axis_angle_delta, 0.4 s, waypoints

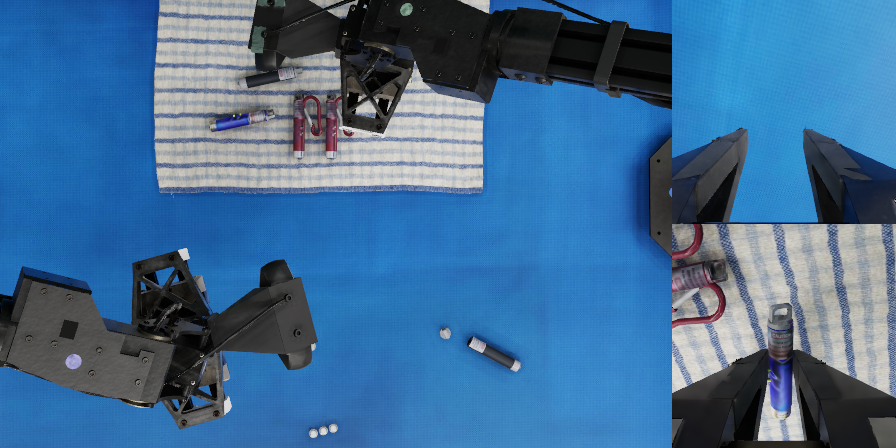R 139 -65 39, 1 0 -100, 98 -21 1, 11. L -120 120 102, 1 1 -100, -97 -25 -1, 29. Camera -20 -14 860, 0 -1 -100, -2 -100 1

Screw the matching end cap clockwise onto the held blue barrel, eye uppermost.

right position: -0.4 -0.2 -1.7; rotation: -0.88 0.29 0.38 1.5; gripper: 0.0
left position: 0.0 -0.2 0.0; rotation: 0.13 -0.06 0.99 0.7; gripper: 2.9
